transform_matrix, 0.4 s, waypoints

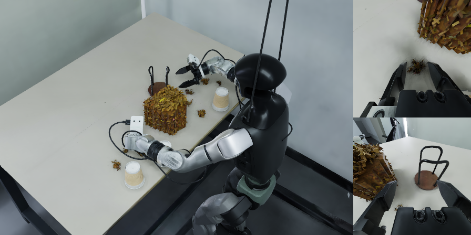R 436 -132 99, 62 70 -37, 74 -67 -3, 82. L 387 162 27, 42 -57 -70, -79 -61 2, 44. Camera -321 786 1145, 44 -52 -73, -76 -65 0
right matrix: 0.268 0.741 0.616 0.436 0.250 -0.671 0.698 -0.132 0.930 -0.033 -0.366 0.099; gripper: 0.082
left matrix: 0.440 -0.791 0.425 0.387 -0.547 -0.611 -0.572 0.162 0.712 0.019 -0.702 0.027; gripper: 0.044

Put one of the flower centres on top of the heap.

right matrix: 0.269 0.741 0.616 0.436 0.250 -0.671 0.698 -0.132 0.930 -0.033 -0.366 0.099
left matrix: 0.439 -0.791 0.426 0.385 -0.548 -0.612 -0.571 0.164 0.712 0.017 -0.702 0.003; gripper: 0.042
